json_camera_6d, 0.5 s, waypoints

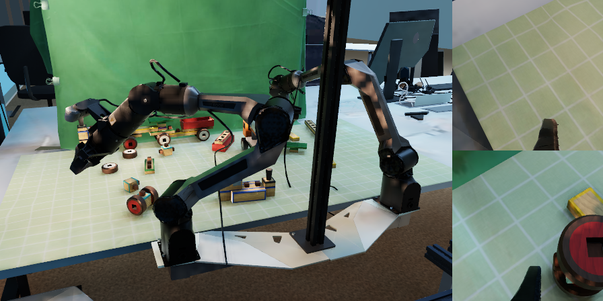R 217 -123 1421, 17 41 89, 97 10 -23, 79. L -311 25 801, -72 59 38, 21 -33 92, 52. Camera 499, 0 -93 -36
{"right": {"position": [0.217, -0.123, 1.421], "rotation": [0.185, -0.905, 0.383, 0.968, 0.099, -0.232], "gripper": 0.079}, "left": {"position": [-0.311, 0.025, 0.801], "rotation": [-0.663, -0.740, -0.112, 0.214, -0.331, 0.919], "gripper": 0.052}}

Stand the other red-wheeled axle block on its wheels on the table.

{"right": {"position": [0.220, -0.114, 1.445], "rotation": [0.263, -0.893, 0.365, 0.930, 0.135, -0.342], "gripper": 0.078}, "left": {"position": [-0.312, 0.020, 0.800], "rotation": [-0.648, -0.752, -0.122, 0.214, -0.334, 0.918], "gripper": 0.052}}
